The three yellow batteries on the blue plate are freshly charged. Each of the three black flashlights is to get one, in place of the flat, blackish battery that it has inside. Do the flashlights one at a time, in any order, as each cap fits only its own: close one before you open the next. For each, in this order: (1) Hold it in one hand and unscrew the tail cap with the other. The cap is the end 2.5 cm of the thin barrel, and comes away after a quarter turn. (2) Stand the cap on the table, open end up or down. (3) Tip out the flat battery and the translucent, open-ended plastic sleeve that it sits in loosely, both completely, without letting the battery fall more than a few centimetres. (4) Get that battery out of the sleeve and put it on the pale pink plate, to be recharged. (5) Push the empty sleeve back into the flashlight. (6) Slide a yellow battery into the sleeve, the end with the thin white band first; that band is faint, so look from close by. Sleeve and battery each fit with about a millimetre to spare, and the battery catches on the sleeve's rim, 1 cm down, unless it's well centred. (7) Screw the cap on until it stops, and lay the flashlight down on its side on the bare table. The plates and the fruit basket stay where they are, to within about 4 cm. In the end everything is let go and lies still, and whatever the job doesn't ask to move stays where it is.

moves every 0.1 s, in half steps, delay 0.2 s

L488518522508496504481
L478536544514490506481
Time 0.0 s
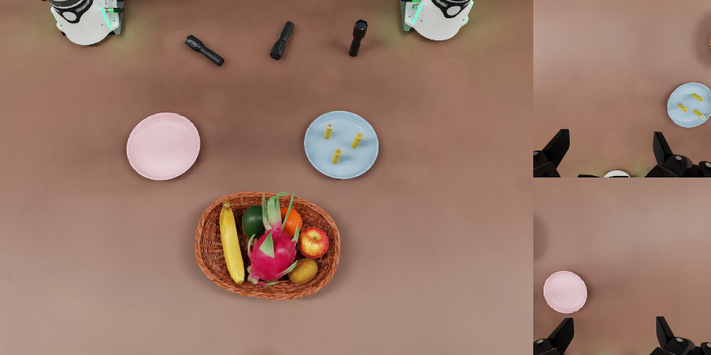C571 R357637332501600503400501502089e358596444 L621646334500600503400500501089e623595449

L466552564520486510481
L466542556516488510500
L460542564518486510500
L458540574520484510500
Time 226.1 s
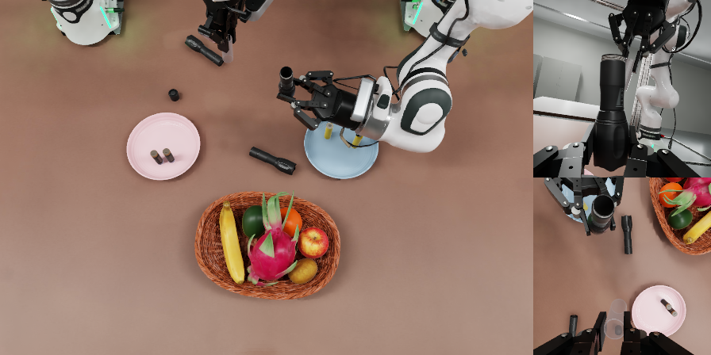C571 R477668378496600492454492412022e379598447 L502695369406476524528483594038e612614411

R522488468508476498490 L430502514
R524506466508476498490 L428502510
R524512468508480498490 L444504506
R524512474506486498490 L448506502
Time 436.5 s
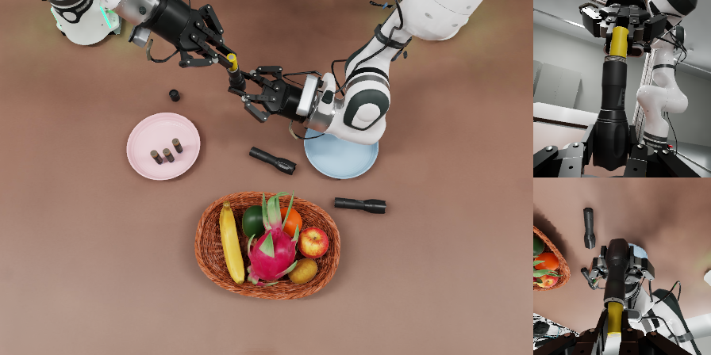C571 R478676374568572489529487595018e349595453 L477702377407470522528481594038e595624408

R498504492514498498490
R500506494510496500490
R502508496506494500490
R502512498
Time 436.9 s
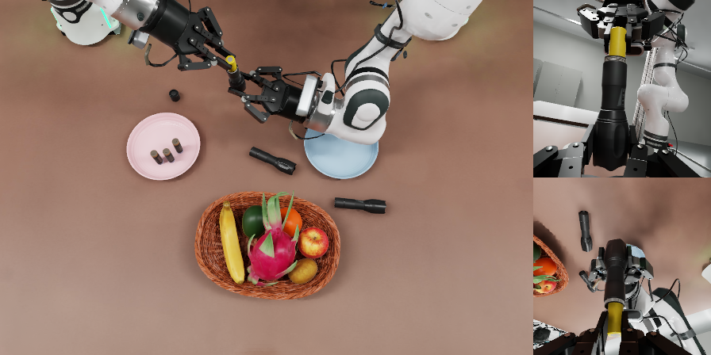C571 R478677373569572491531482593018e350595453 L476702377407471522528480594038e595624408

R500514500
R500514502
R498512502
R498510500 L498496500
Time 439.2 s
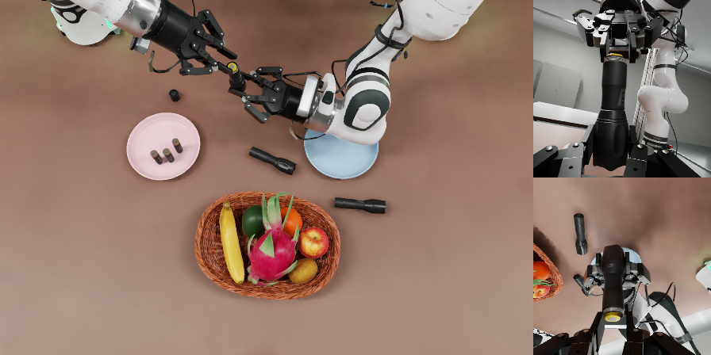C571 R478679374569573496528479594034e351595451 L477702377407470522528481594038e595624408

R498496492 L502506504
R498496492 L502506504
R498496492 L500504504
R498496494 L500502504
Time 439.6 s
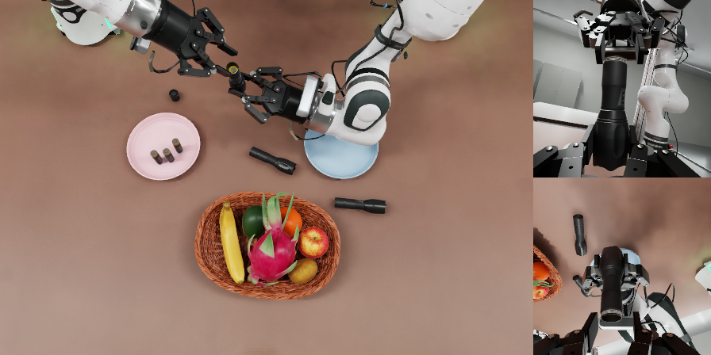C571 R478680374569573496528479594042e351595451 L477702376407470522528480594038e595624407

R498498496
hold
R498470494 L500500500492508504490
R496442488 L498500496486514508490
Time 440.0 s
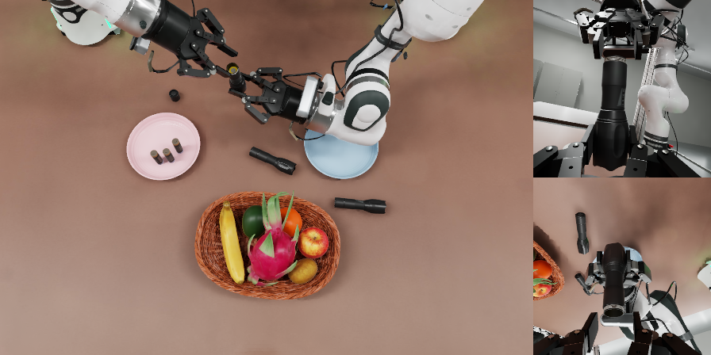C571 R478679373569572494529480594042e351595452 L477702377407470522528480594038e595624407

R498424486 L498500492482520510490
R476454504500494514514 L494506488476528512490
R454496526498490528514 L492510486472534514490
R438536540494484538513 L490512490478528510490
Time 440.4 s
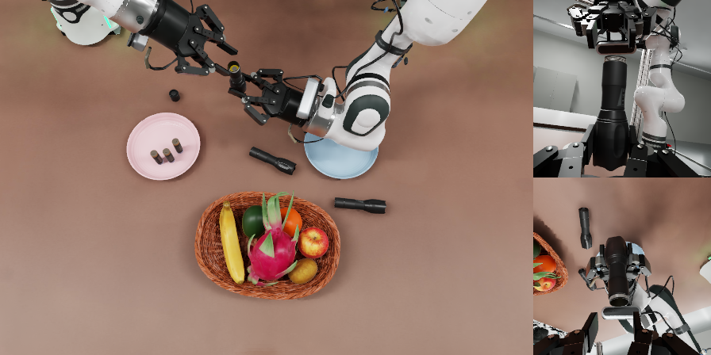C571 R478674371568573493530481593042e351595453 L477701376409468527532486594038e594626406

R434558544492480540500 L490516496486520506490
R444552538492482532500 L492516504492512502490
R442556538490476530500 L496510512494510500490
R438560538488470532500 L498506512494508498490
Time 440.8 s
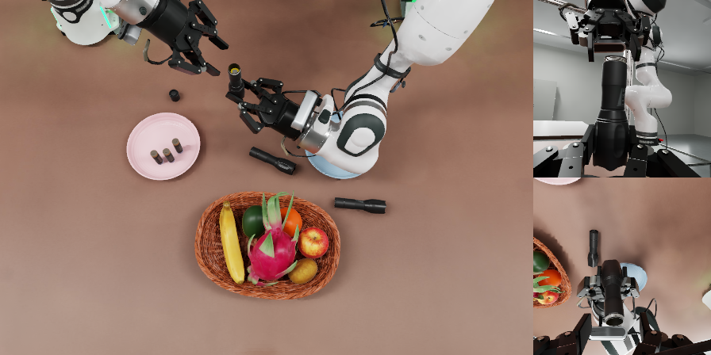C571 R473678374556583495526489596056e351594456 L476701373414466538541497591038e593633402

R436564538486464534500 L502504510494508498490
R434566538484458534500 L502502506496506498490
R436562534482454530500 L502502504
R438560532482450528500
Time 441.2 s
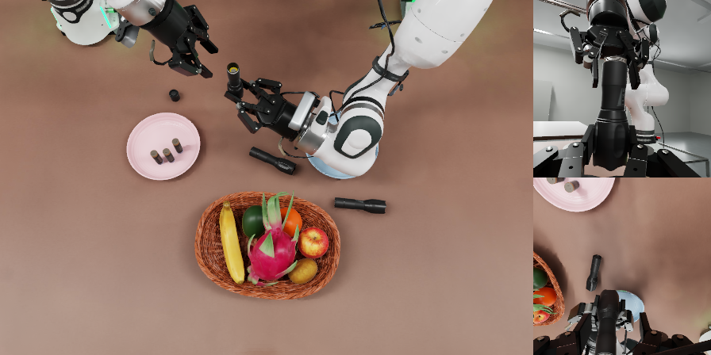C571 R466688379543590496513498599056e351594457 L476702374415467541544499590038e592634401

R442558528484448526500
R444554528484448526500
R446552524486446524500
R448550522486446524500
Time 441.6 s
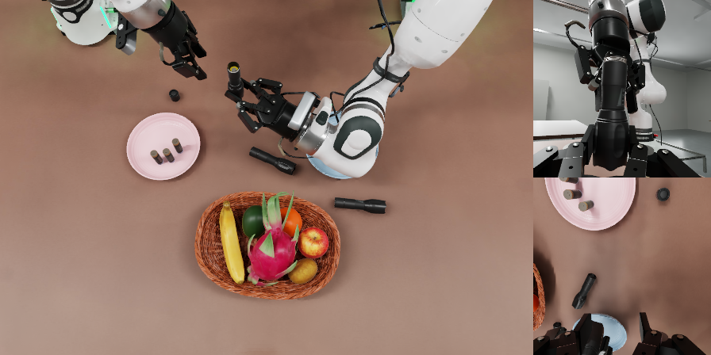C571 R460697384533595498490506599056e351594457 L476702374415468542545499589038e592634401

R450550520486444522500
R452550520486444520500
R454548518488444520500
R456548518490444518500
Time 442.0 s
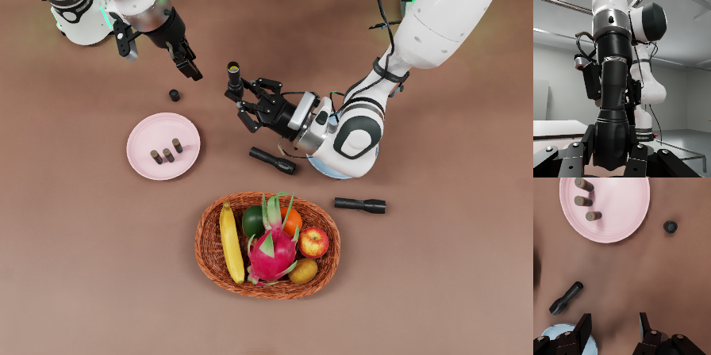C571 R454704387524597499464510593056e351594457 L476702374415468542545499589038e592634401

R460546516490444518500
R460546514490442518500
R462546514490442516500 Le490500504
R462546514492442516500 Le490500504
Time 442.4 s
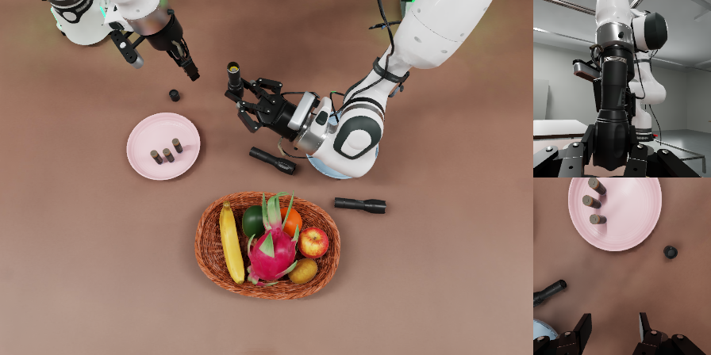C571 R449710390519598499440512579056e352594457 L476702374415468542545499589038e592634401

R464544514492442514500
R464542512492442514500 L496498496
R466542510492442512500 L494494494
R468540510492442512500 L496494494
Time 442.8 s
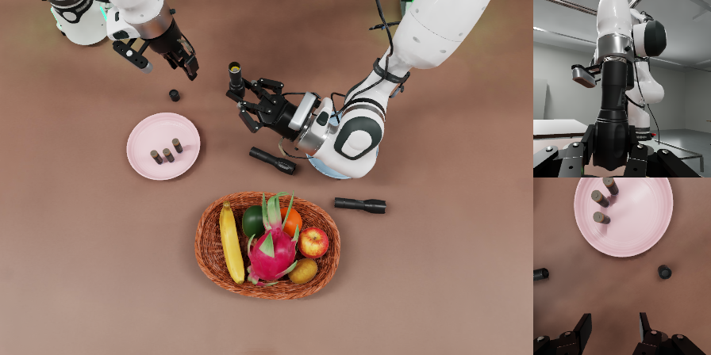C571 R445716393513599500420510559056e353594456 L476703375416468543546499589038e591634402

R468540508492440510500 L496496494
R470540508492440510500 L498496494
R470540508494440510500 L498498496
R470540508494442508500
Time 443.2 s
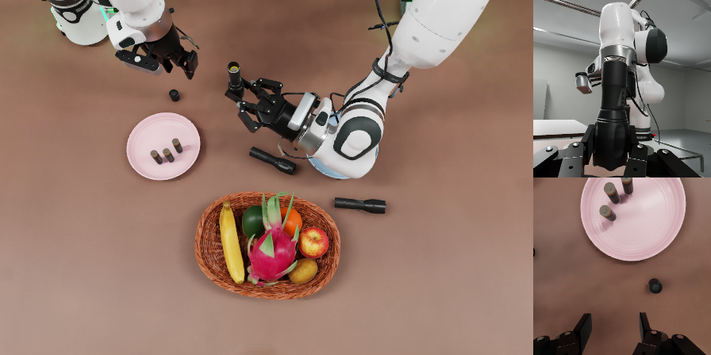C571 R441721396509600501406508534056e353594455 L476703374416468543546499589038e591634402

R472538508494442508500
R472538508494440508500
R472538508494440508500
R472538508494440508500
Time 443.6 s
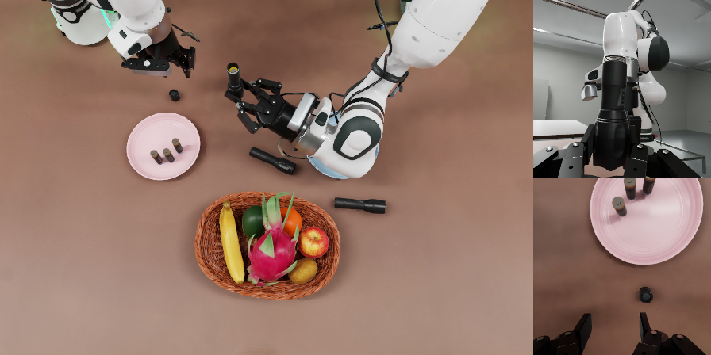C571 R438726398506600501400506506056e354594455 L476702374415468542545499589038e590634402

R472538506494440506500
R472536506496440506500
R474536506496440506500
R474536506496440506500
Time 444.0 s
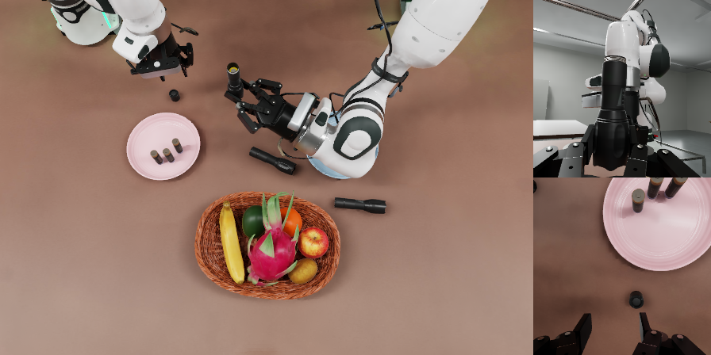C571 R435731400504600501403504477056e356594454 L476702374415468542545499589038e590634402

R476536506496440506500
R476536506496440506500
R476536506496440506500
R476536506496440506500
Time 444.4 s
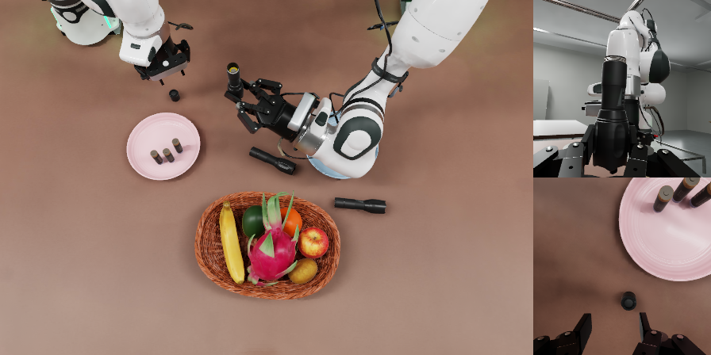C571 R433735401503600502413503451056e357594453 L476702374415468542545499589038e590634402

R478536504496440504500
R478536504496440504500
R482538502496454504500
R484538500496466504500 Le490498506
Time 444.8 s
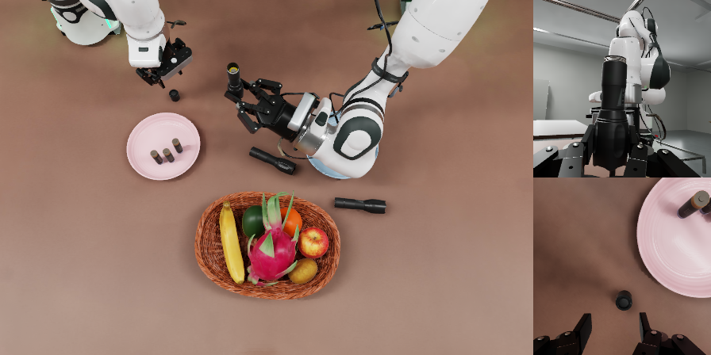C571 R431739403502600501430502428056e359595452 L476702374415468542545499589038e590634402

R488536500498476504500 Le490498506
R488532498498482504500
R490530498498486504500
R492528500500488502500 L500496502
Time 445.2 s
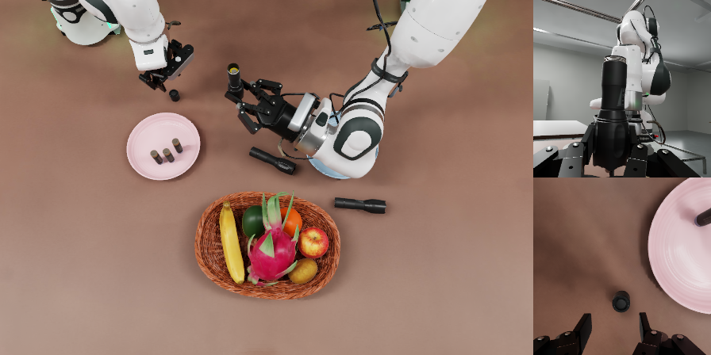C571 R429744403501600501443501418056e362595451 L476703374415467542545499589038e590634402

R492528502500488502500 L502496500
R494524504502490502500
R494518504502494502500
R496514504
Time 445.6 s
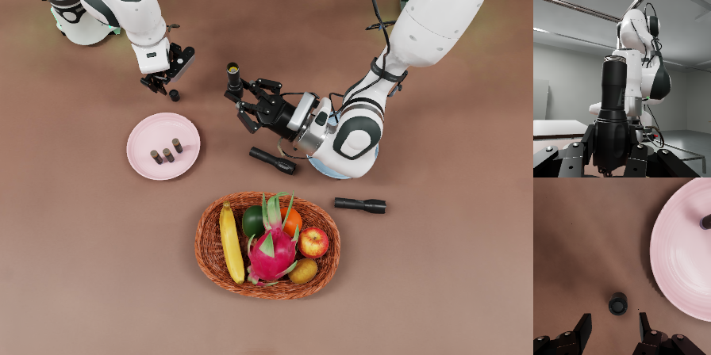C571 R429747403500600500447500415056e366595450 L476702374415468542545499589038e589634403

R496510502
R498506502
R498506502
R498506502
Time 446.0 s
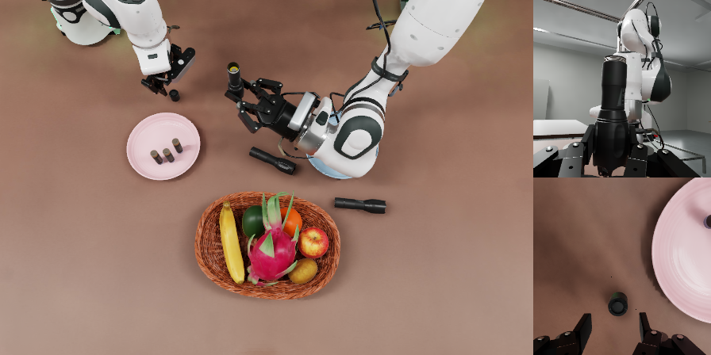C571 R428748403500600500448500415056e368595450 L476702374415468542545499589038e589634403

R498506502
R498504500
hold
hold
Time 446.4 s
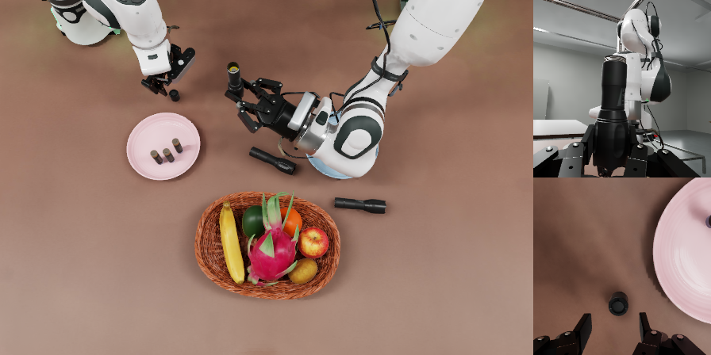C571 R428749403500600500449500414056e368595450 L476702374415468542545499589038e589634403

hold
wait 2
R502520498
R502536496
R500546494
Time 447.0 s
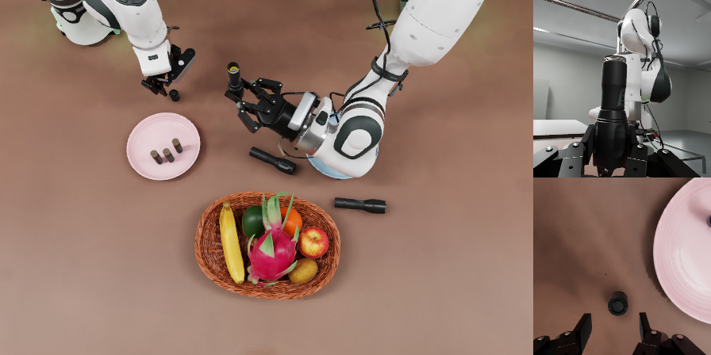C571 R428749403500600501449501414056e369596450 L476702374415468542545499589038e589634403

R496550494
R496546496
R500536498
R506522498
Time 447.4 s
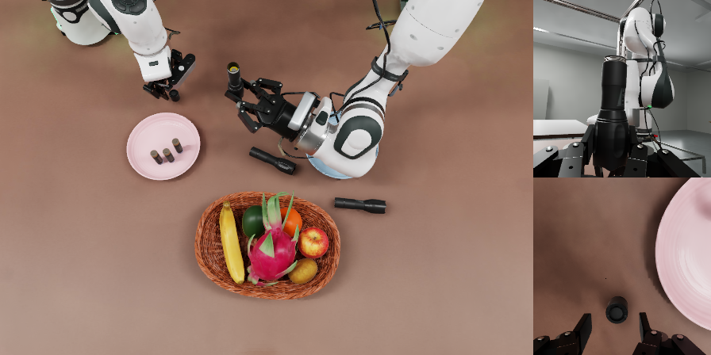C571 R428754403501600501448502414056e376597450 L476702374415468542545499589038e589634403

R508516498
R508514498
R506516498
R504520498
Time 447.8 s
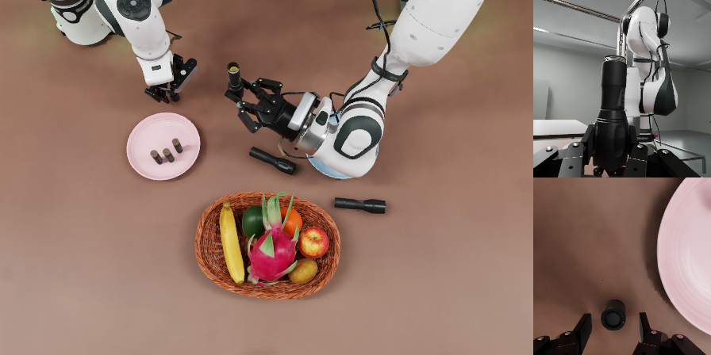C571 R428758403500600500449500414056e383599450 L476702374415468542545499589038e589634403

R502518498
R502514496
R504508496
R504502496
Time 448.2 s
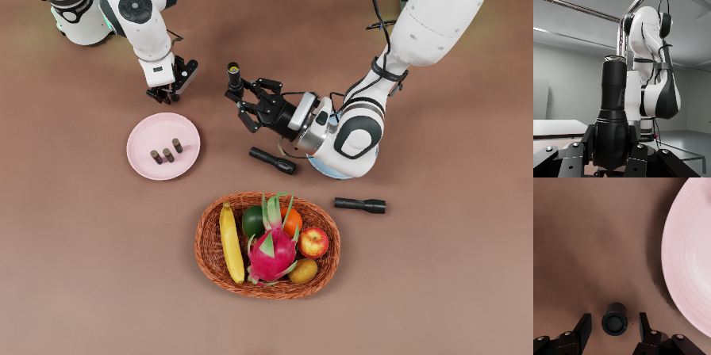C571 R428761403500600500449500414056e386600450 L476702374415468542545499589038e589634403

R506500498
R504498498
hold
hold
